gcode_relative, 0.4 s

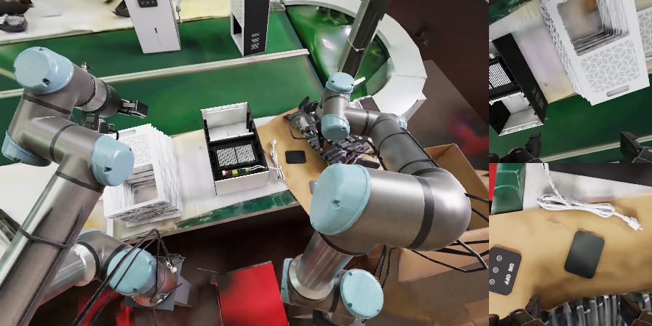R 533 -221 127, 2 2 -100, 90 43 3, 87. L 376 360 412, 47 -1 -89, 2 100 0, 88. Camera -91 6 1000, 50 3 -87, 9 -100 1

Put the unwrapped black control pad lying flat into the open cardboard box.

T1 G91 G1 X-0.6 Y4.7 Z-6.6 A-0.4 B0.3 C-0.8 S87.4
